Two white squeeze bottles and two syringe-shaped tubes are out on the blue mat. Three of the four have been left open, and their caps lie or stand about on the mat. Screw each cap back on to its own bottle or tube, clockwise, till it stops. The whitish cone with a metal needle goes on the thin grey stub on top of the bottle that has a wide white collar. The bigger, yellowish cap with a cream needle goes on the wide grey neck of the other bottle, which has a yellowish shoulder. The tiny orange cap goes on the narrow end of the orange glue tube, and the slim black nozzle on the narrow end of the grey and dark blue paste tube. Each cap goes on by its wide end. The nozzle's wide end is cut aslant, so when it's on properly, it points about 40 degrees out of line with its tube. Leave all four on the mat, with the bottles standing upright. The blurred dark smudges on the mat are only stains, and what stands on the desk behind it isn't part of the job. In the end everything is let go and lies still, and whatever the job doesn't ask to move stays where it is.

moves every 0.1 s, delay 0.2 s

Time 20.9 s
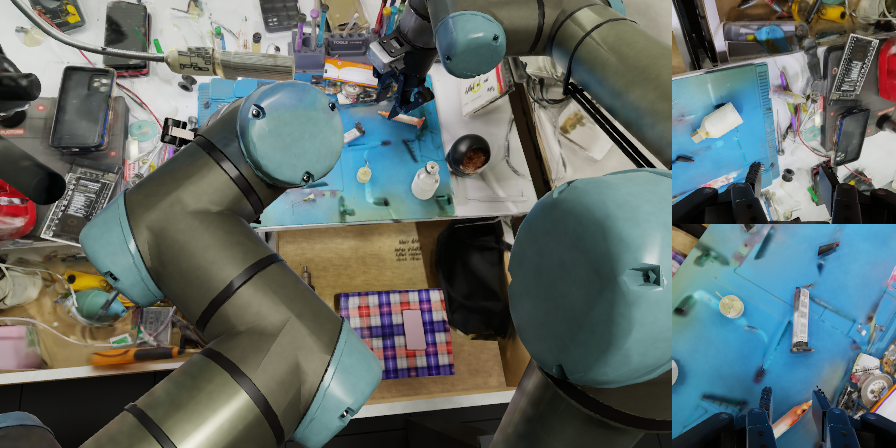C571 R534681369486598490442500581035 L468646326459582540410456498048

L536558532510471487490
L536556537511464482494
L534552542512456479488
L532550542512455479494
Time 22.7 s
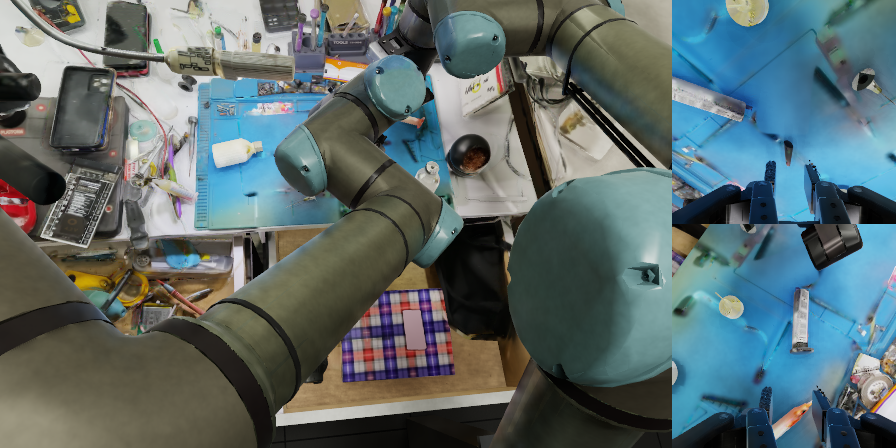C571 R533681369486598489442500581035 L493687352462589525444500417026

L489520507
L491518506
L493514504500499500500
L497508502
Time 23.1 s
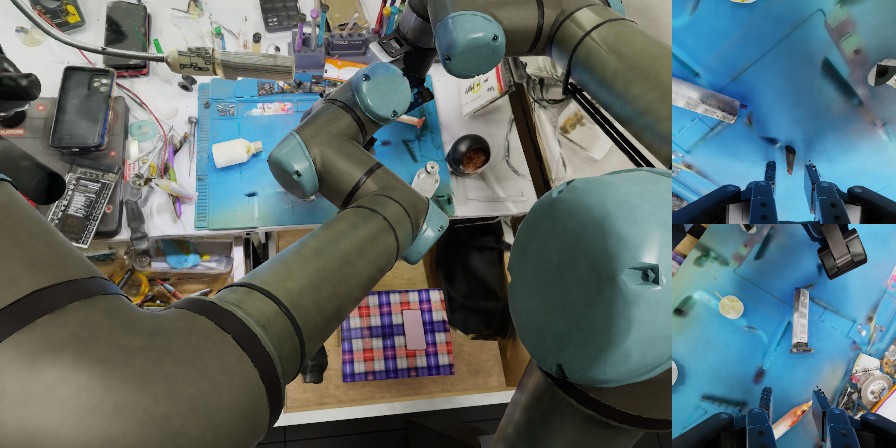C571 R533681369486598489442500581035 L490693355462589525444500417026

L498504501
hold
hold
L500500501500500500474
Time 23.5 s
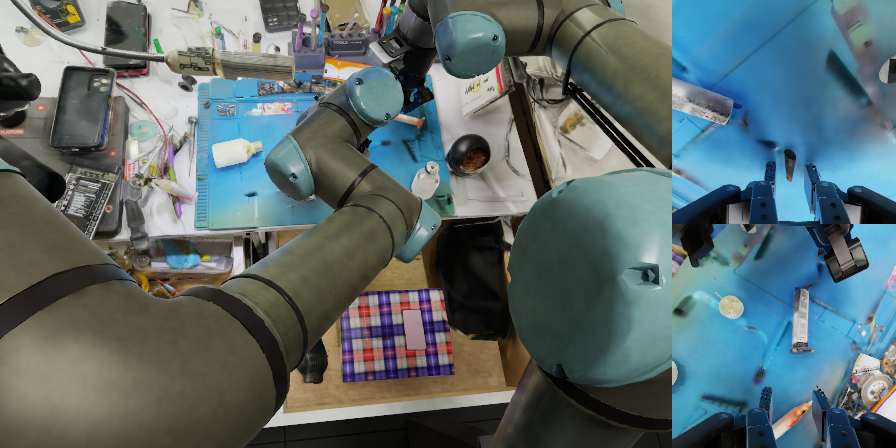C571 R533681369486598489442500581035 L489695355462589525445499417026

L500500501500500500474
L500500501500500500476
L500501500500500500494
L501498499501500500494
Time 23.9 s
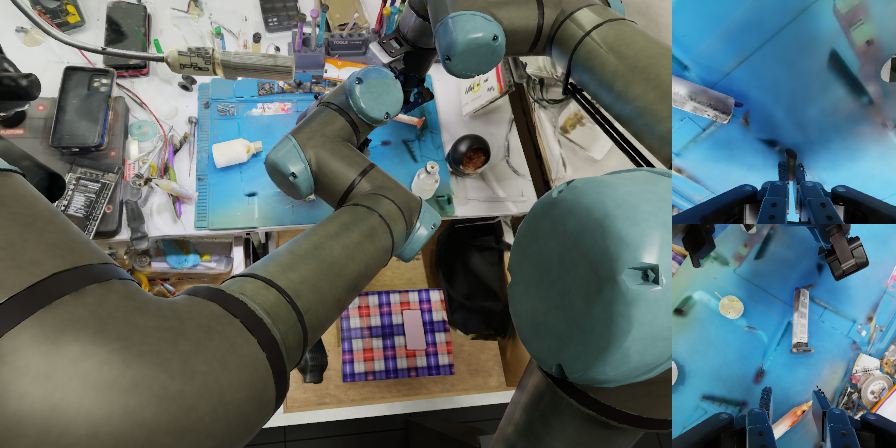C571 R533681369486598489442500581035 L489695355462589525445500417006

L501495499501501500494
L504486498503503499494
L506478497505506497494
L510472495512510494494
L512471494516514492494
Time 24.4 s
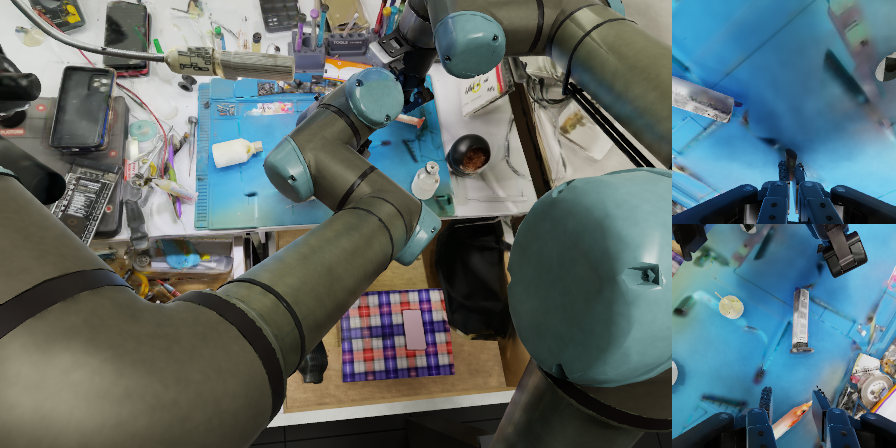C571 R533681369486598489442500581035 L490692355464589528442503418006

R496500498 L514471493523517490494
R493501496 L514471494526518488494
R480504490500501500500 L514472493529517486494
R470505485 L515471493529516484494
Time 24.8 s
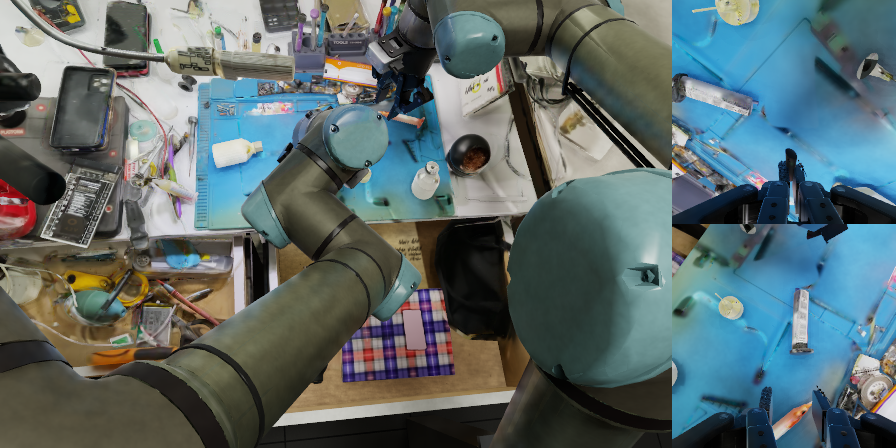C571 R532682368486598489442500581035 L494683353482581555430529435006

R463505482501502500500 L515472492528514484494
R465504482 L513475491526513485494
R476503487 L511479493521511489494
R485501492 L509483494516509492494
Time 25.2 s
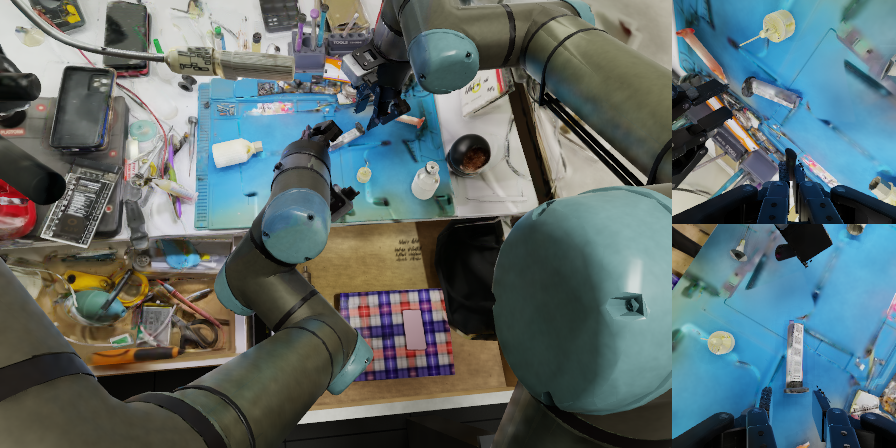C571 R521684363486598490443500582035 L499672350509557581430561465006

R495500498 L506490497509506496494
R497499499 L504494497505503497494
L502498499
hold
